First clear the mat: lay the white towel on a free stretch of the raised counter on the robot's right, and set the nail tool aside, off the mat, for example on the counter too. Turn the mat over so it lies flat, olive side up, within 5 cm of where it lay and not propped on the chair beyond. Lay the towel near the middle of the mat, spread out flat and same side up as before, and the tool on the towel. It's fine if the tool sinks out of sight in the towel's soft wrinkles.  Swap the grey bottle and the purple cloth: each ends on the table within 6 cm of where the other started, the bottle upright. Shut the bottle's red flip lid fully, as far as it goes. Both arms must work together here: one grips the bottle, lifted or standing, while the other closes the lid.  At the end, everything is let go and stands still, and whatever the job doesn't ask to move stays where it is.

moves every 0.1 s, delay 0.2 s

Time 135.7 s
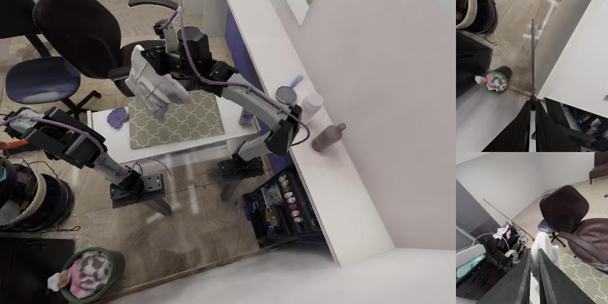C565 R451613378411518541545544578009 L373701326501600498578500562006

R477484476501495506491
R476485479501498506491
R473487479500499506491
R466488474500498507491
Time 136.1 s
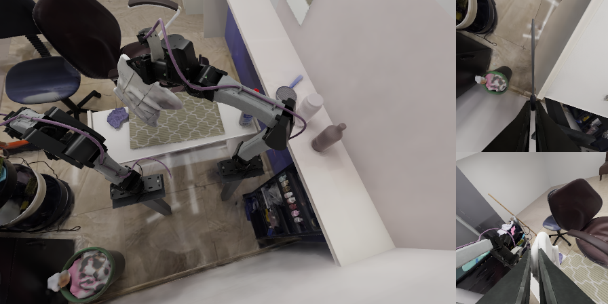C565 R442615369409519536541543580009 L373701326501600498578500562006

R474489480500499506491
R474490483500500506492
R473488483500501507491
R466488478500501508491
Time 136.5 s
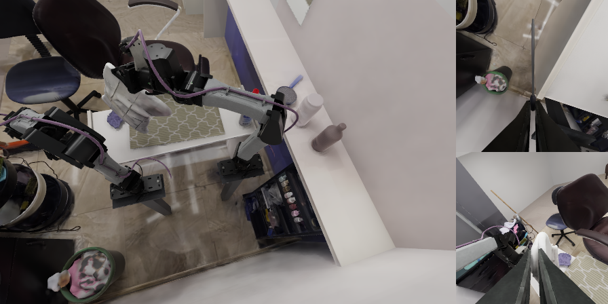C565 R433617362408519533539543582009 L373701326501600498578500562006

R473488482499501507491
R473490483499501506492
R473489483499501507491
R467490478499501507492
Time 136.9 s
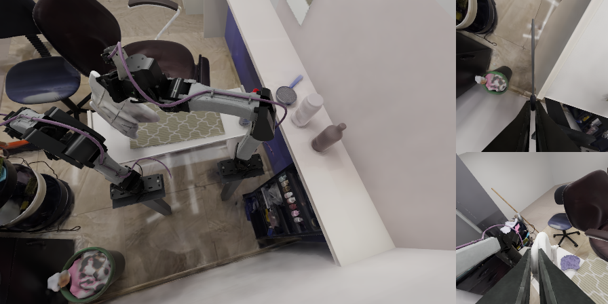C565 R422620356408519534539542582009 L373701326501600498578500562006

R473491481499500507491
R492503488499502505491
R510511495500504505491
R526513503500505504491
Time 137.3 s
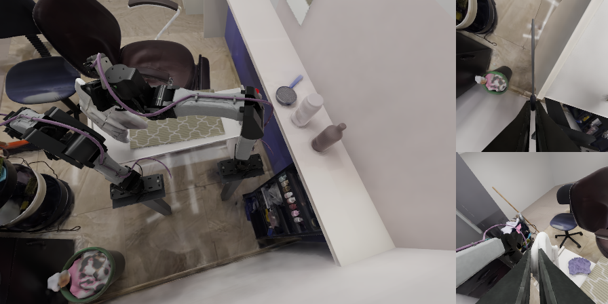C565 R412623350408518534539542582009 L373701326501600498578500562006

R536509508500505504491
R538494511500504507491
R538489516501505507492
R538494521501506505491
